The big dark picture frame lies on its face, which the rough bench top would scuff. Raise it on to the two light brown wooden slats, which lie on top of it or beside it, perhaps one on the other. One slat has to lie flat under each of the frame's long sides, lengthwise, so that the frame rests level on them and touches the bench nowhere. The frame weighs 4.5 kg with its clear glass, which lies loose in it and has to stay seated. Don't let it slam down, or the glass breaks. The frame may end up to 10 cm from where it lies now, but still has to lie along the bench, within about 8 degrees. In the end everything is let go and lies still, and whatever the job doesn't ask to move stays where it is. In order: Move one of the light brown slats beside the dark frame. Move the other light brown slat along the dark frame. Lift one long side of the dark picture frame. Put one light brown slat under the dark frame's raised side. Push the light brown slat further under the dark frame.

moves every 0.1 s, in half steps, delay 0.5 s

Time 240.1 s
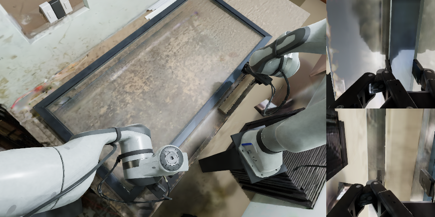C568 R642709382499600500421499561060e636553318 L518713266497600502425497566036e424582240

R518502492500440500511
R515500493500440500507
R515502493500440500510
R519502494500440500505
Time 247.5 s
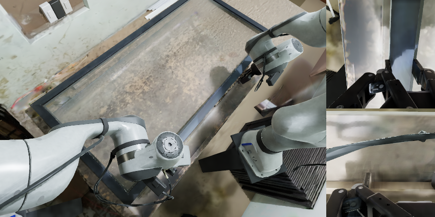C568 R637718390485598514434500425088e639558331 L518698266501600495425504566036e417574240

R534472489 L500508500501500503490
R539462493 L500510500
R540454513 L500510500
R538452525 L500508500
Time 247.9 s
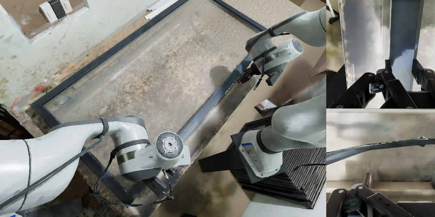C568 R638718390485598514434500425088e639558330 L518698266501600495425504566036e417574240

R538452536 L500508500
R535456532 L500508500
R521474519 L500508500
R516478515 L500508500504500501490
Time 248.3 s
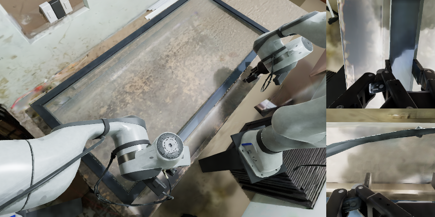C568 R646711390485598514434501425088e640555323 L518699266500600495425503566036e417575240

R517478517 L500508500
R517478517 L499506502
R514484509 L499514502
R508488507 L499522502504500501490
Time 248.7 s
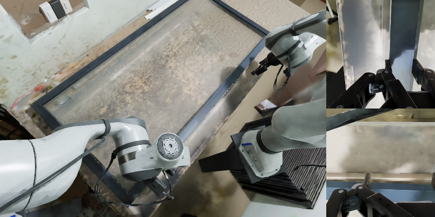C568 R652703397485598514434500425088e641552317 L518700266500600495425503566036e418575240

R506490507 L499520502
R504494501 L499524502
L499522502
L499526502
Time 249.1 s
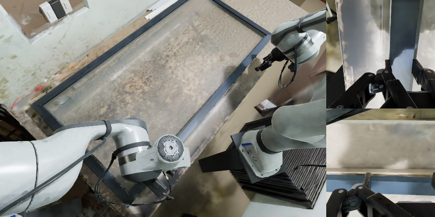C568 R655699400485598514434500425088e642552316 L518701266500600496425502566036e418576240

L499528502503500499490
L499524502
L499522502
L499520502
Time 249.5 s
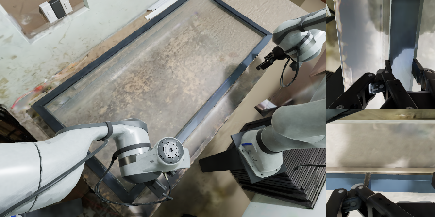C568 R656698401485598514434500425088e642552315 L518703266500600498425501566036e419577240

L499518502
L499514502
L499514502
L499514502
